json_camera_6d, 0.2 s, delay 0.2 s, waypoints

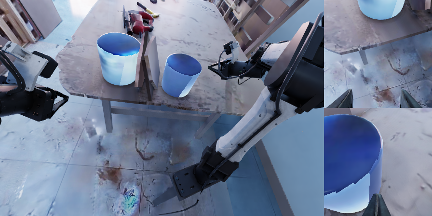R 218 -179 649, -74 -23 63, 65 -45 61, 0. L -276 -32 383, 9 -16 98, 93 35 -3, 45. Camera 507, 21 -60 -77
{"right": {"position": [0.218, -0.179, 0.649], "rotation": [-0.143, -0.860, -0.490, 0.654, -0.454, 0.606], "gripper": 0.000}, "left": {"position": [-0.276, -0.032, 0.383], "rotation": [0.344, -0.921, -0.184, 0.935, 0.354, -0.028], "gripper": 0.045}}

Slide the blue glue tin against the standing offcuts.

{"right": {"position": [0.209, -0.158, 0.685], "rotation": [-0.078, -0.756, -0.650, 0.538, -0.581, 0.610], "gripper": 0.000}, "left": {"position": [-0.278, -0.032, 0.384], "rotation": [0.338, -0.923, -0.185, 0.937, 0.348, -0.023], "gripper": 0.045}}
